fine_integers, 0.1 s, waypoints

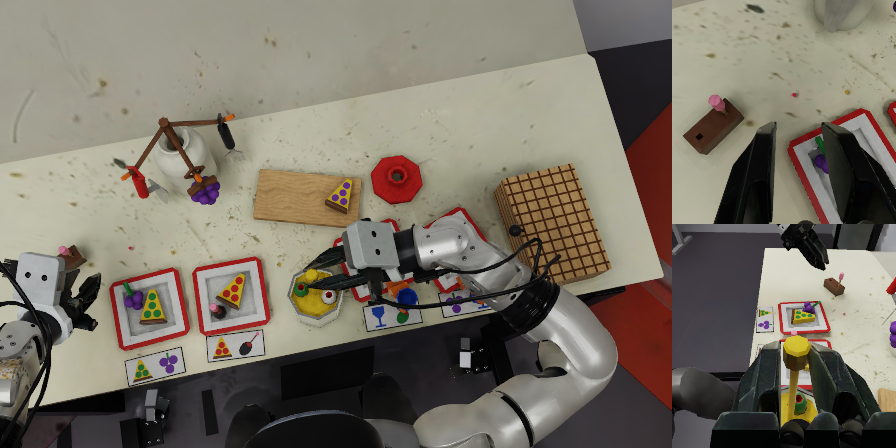R 227 -31 198, 1 95 -32, 100 -1 0, 15. L 304 267 109, 68 -30 -67, -37 -93 4, 25. Camera 68 -26 935, 28 -6 -96, -20 -98 0
22660,-3083,19765,-14523,-14370,-10459,1506,30387,26681,10897,26685,-4867,11679,2514

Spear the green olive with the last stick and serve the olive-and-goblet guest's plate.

22649,-3047,19885,-14544,-14306,-10523,908,32154,30406,10897,28816,-1390,11337,2814
